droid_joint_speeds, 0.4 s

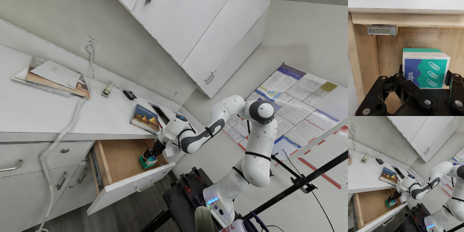R joints 9 29 20 -136 -30 159 55, 403 273 -104, -2 -2 -100, 1 100 -2, 71. Camera 156 789 374, 49 -83 -26, -59 -54 61

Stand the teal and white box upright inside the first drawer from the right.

[0.05, 0.07, -0.06, 0.02, -0.04, 0.05, 0.03, 0.65]
